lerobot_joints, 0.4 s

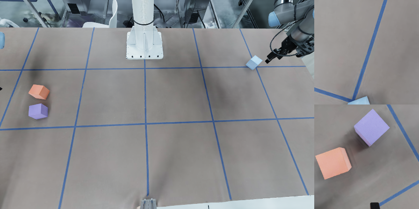R joints 75 -100 105 -80 130 -38, 434 -721 166, 1 -4 -100, 85 -53 3, 1. L joints -69 -59 -109 -123 -131 -46, 287 769 157, 0 2 -100, 29 -96 -2, 87. Camera 855 -2 821, -41 7 -91, 6 100 5
{"right_j1.pos": 74.8, "right_j2.pos": -100.3, "right_j3.pos": 104.8, "right_j4.pos": -80.4, "right_j5.pos": 129.9, "right_j6.pos": -37.5, "right_grip.pos": 2, "left_j1.pos": -69.5, "left_j2.pos": -58.6, "left_j3.pos": -108.6, "left_j4.pos": -123.5, "left_j5.pos": -131.0, "left_j6.pos": -45.6, "left_grip.pos": 99}

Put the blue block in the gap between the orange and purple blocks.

{"right_j1.pos": 67.5, "right_j2.pos": -96.5, "right_j3.pos": 100.6, "right_j4.pos": -73.2, "right_j5.pos": 129.4, "right_j6.pos": -61.3, "right_grip.pos": 0, "left_j1.pos": -32.9, "left_j2.pos": -44.3, "left_j3.pos": -105.4, "left_j4.pos": -162.0, "left_j5.pos": -112.0, "left_j6.pos": -101.5, "left_grip.pos": 100}
